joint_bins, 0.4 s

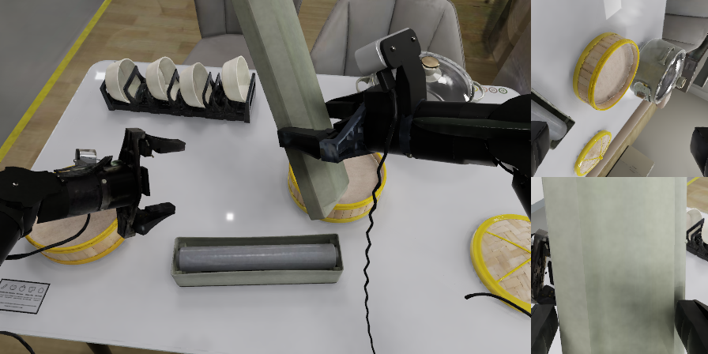R joints 15 84 -94 47 53 -31, 338 -41 400, 45 79 -42, 77 -58 -26, 72. L joints 0 81 -60 -59 50 -31, 348 165 253, 59 -60 -54, 57 -16 81, 89. Camera 13 -6 734, 59 4 -81, 7 -100 0

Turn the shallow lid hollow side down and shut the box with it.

137 131 130 111 135 117 89 144 120 146 143 123 139 254
